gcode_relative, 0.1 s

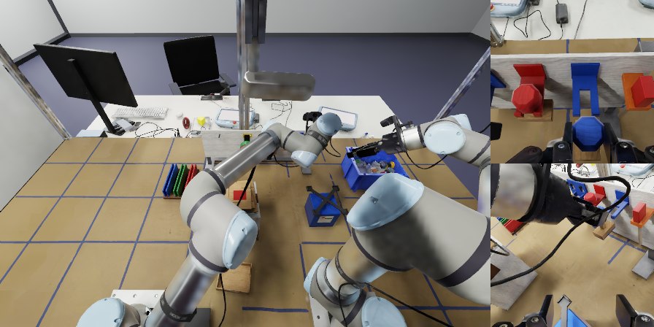R 527 -425 346, 33 68 -65, 68 -65 -34, 63. L 682 -284 263, 61 0 -79, 0 -100 1, 30. Camera -70 -12 926, 68 1 -73, 0 -100 0

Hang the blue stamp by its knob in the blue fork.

T2 G91 G1 X0.0 Y0.0 Z0.0 A0.0 B0.0 C0.0 S0.0
